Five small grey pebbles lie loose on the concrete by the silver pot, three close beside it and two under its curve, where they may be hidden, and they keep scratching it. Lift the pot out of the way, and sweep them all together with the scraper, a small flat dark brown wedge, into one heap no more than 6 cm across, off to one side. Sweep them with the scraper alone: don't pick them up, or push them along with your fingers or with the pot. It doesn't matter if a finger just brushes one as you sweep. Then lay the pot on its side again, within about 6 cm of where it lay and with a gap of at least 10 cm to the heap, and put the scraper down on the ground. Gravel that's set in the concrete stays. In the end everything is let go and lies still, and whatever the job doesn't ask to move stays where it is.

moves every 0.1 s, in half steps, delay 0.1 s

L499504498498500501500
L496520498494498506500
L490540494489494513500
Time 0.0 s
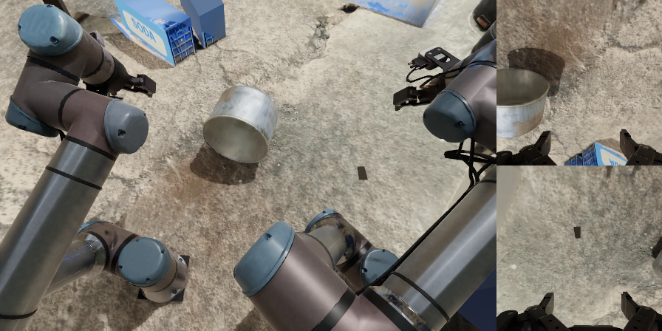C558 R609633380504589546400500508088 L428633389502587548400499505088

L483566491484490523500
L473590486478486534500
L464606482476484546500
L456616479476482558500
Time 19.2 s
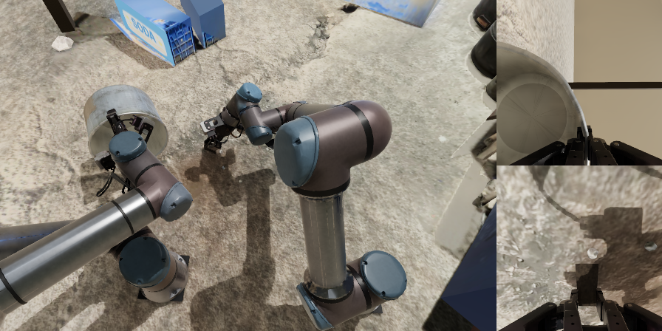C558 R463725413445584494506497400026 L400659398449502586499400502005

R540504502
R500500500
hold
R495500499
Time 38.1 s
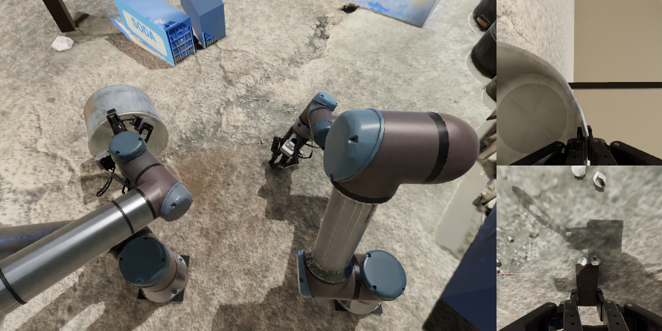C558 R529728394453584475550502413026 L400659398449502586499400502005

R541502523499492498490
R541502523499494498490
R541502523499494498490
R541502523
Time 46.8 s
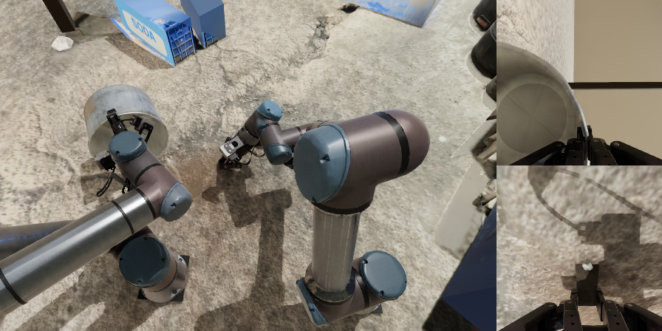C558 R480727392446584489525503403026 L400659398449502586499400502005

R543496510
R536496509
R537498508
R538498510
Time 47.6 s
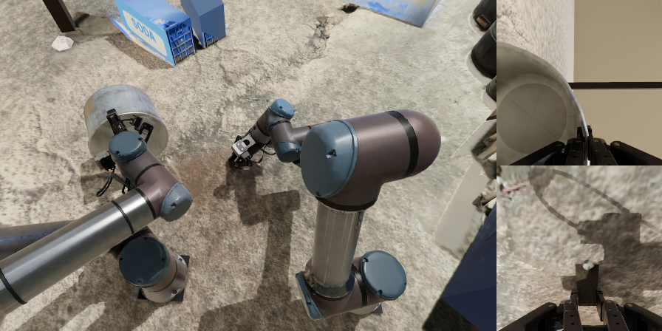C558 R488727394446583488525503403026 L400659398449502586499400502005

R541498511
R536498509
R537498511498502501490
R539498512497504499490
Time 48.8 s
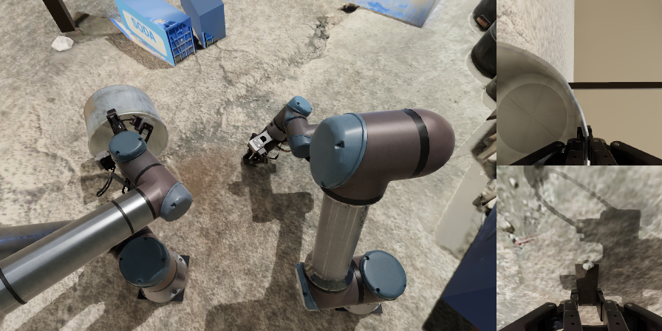C558 R502728398446583488523501403026 L400659398449502586499400502005

R544498512
R537498511
R538498513
R539498512
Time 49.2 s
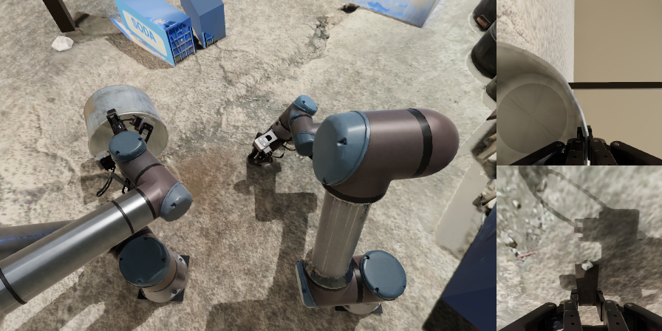C558 R507728399446583487522499403026 L400659398449502586499400502005

R537498511500502500490
R539498512
R541498511
R544496512
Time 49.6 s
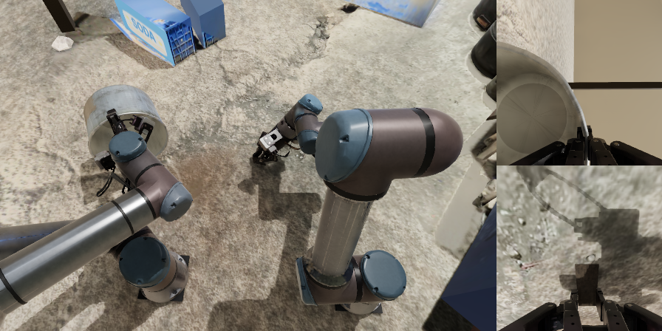C558 R512728400446583487522499402026 L400659398449502586499400502005

R538496510
R538496510
R541496511
R544496512500502500490
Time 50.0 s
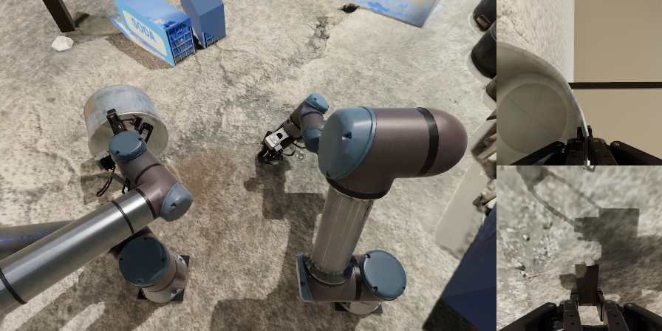C558 R517728402446583487522499402026 L400659398449502586499400502005

R538496510
R538496510
R538496510
R543496510
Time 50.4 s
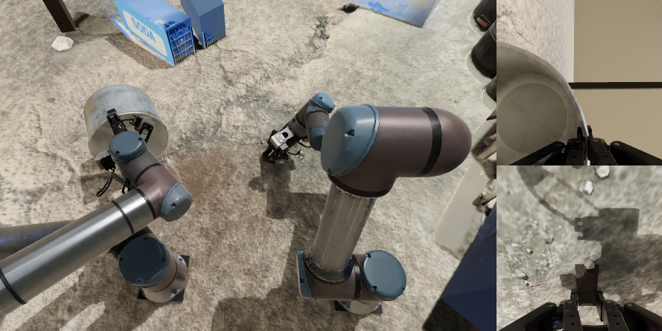C558 R521728402446583487521499402026 L400659398449502586499400502005

R536496509
R538496510
R539496512
R544496512503498501490
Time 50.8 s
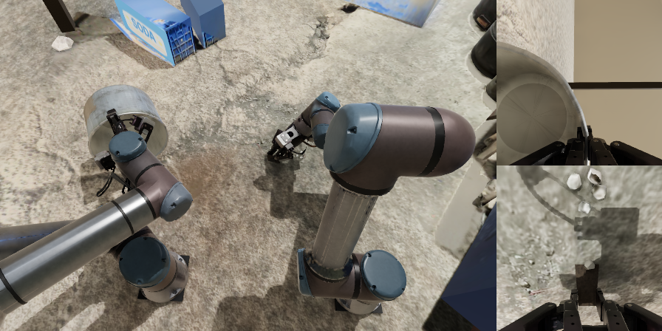C558 R526729403446583487521498402026 L400659398449502586499400502005

R538496513
R539498512
R539498512504498500490
R544498512
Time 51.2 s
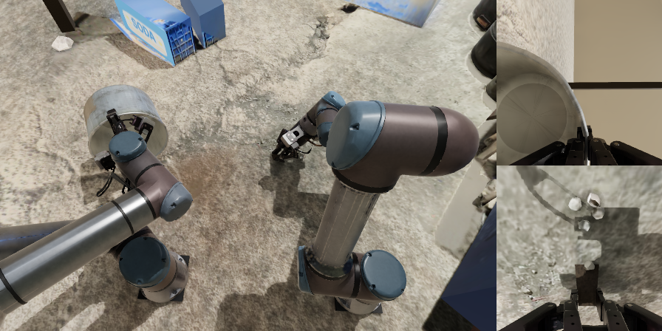C558 R531729404446583487522499402027 L400659398449502586499400502005

R537498511
R539498512
R541498511503498501490
R545496513
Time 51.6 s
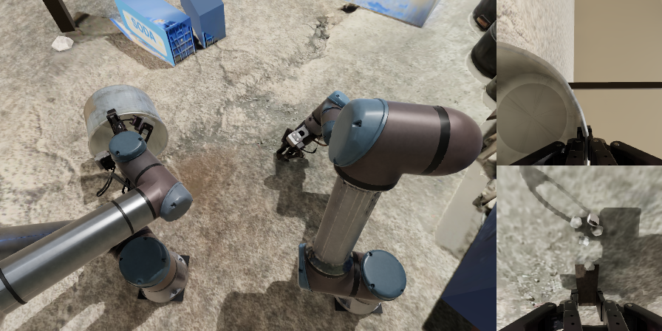C558 R535729405446583487522500402027 L400659398449502586499400502005

R537496511
R538496513
R537498511
R537498511
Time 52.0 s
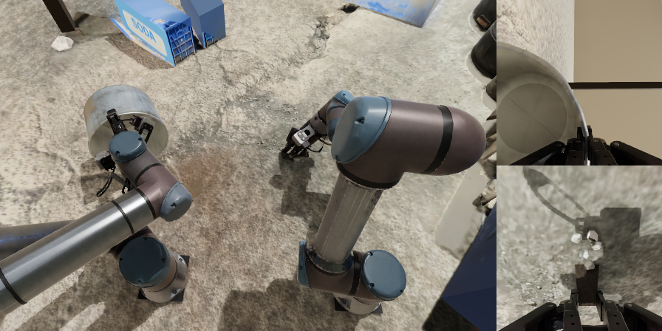C558 R540729406445583488523500403027 L400659398449502586499400502005

R537498511
R528498509
R518492508499500514490
R509486504495500528490
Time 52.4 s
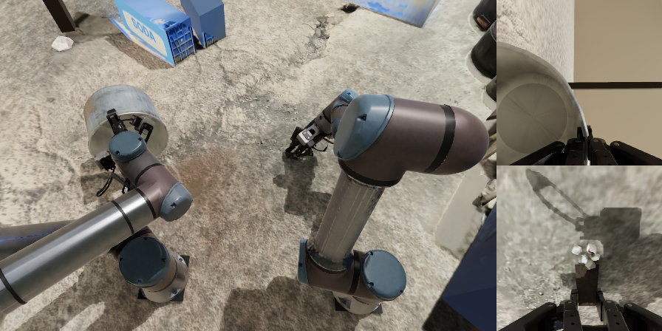C558 R544729407445583488523501403027 L400659398449502586499400502005

R499476503492500535490
R492470502493500536490
R489462502494500526490
R487458501497500518490
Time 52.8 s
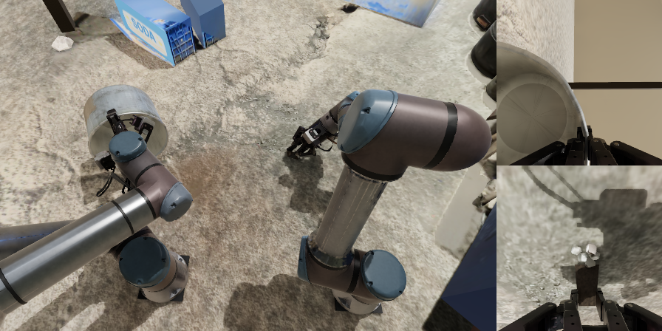C558 R544727407436575485523501403027 L400659398449502586499400502005

R487454501499500510490
R489458502
R492466502
R495478503
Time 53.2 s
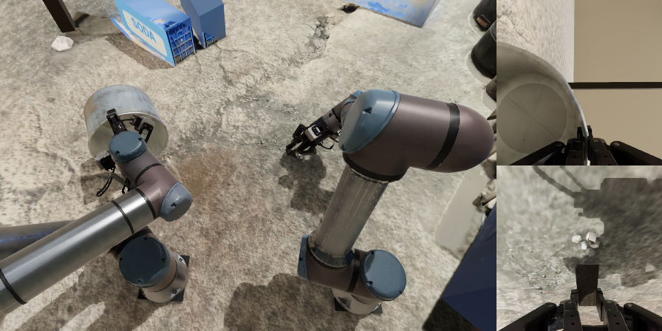C558 R543722407431571484523501403027 L400659398449502586499400502005

R495486503
R498490504
R498492504
R499494503
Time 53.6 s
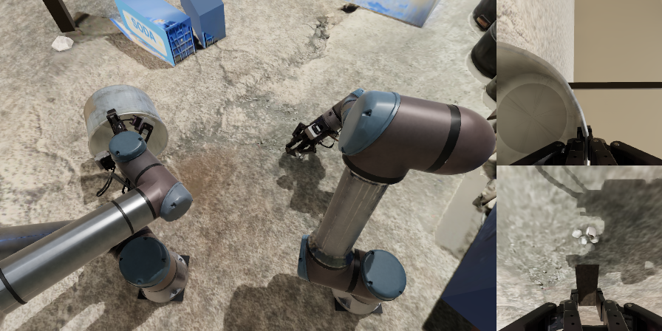C558 R542721407431571484523501403027 L400659398449502586499400502005

R499494503
R499496503
hold
hold
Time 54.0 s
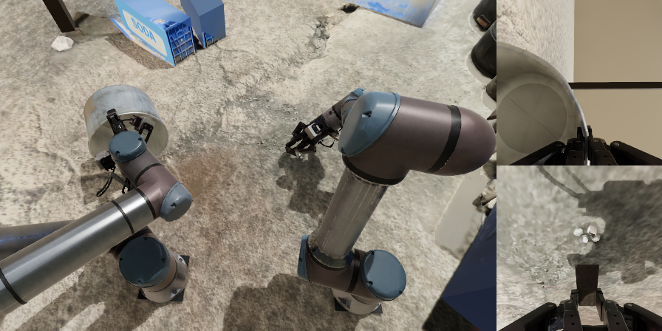C558 R542720407431571485523501403027 L400659398449502586499400502005

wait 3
R496506489499498494490
R484518461498494480490
R473534426499490459490
R465548388502488436490
R468554368508490419490
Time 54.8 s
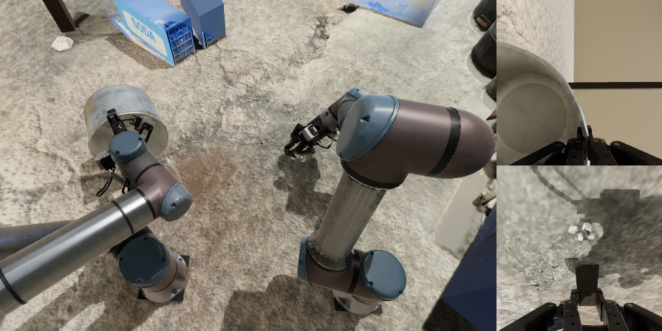C558 R541722403437576483525499403027 L400659398449502586499400502005

R478548362520496410490
R491536373527504411490
R502520395533508421490
R507508424532510440490
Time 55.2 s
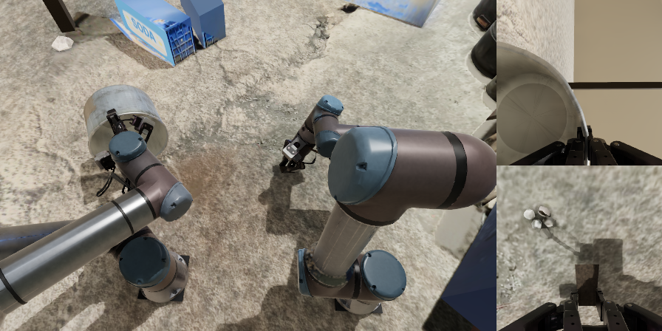C558 R537728387468594486527495404027 L400659398449502586499400502005

R507502452524508461490
R506500471515506478490
R503500485507502489490
R502502492504502495490
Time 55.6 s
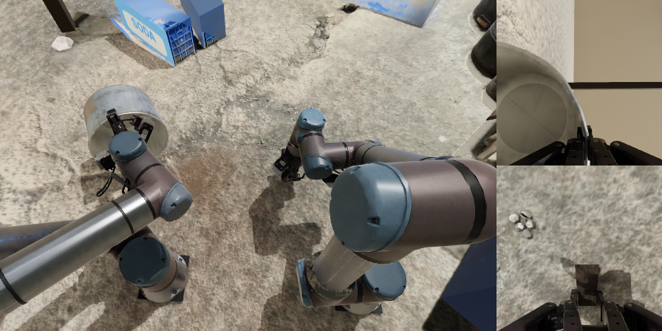C558 R538728380488599498523501403027 L400659398449502586499400502005

R501502495
R502502496
hold
hold
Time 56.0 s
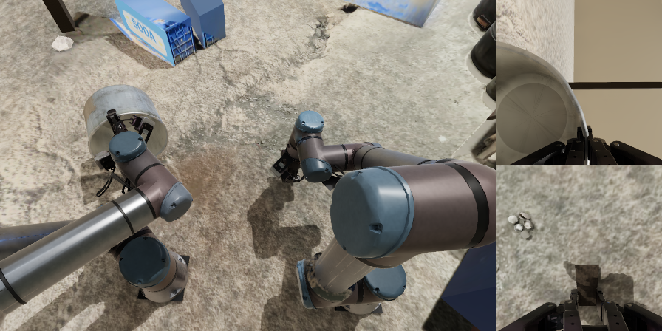C558 R538728380488599499523502403027 L400659398449502586499400502005

L547504526500512500496
L671512576500546500496
L842522619503590501496
L820518606503584501496
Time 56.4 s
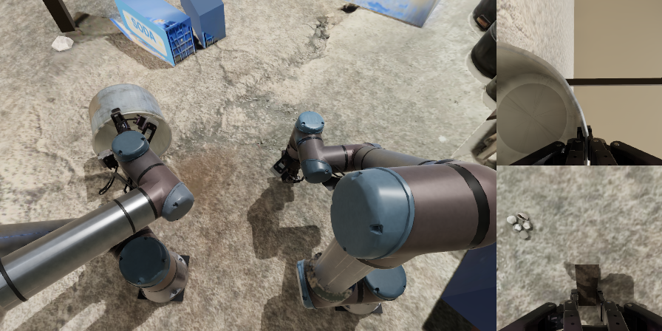C558 R538728379489599499523502403027 L410660403458502591499400502005

L759514576503566501496
L836518550505582501496
L760514530504564500496
L706510517504550500496
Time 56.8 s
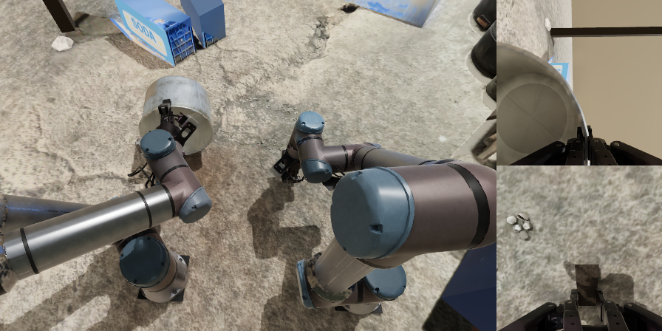C558 R538728379488599499523501403026 L444662413486501599500400501005

L763512495504564500496
L757512481504562500496
L715510480504552500496
L651506482504536500496
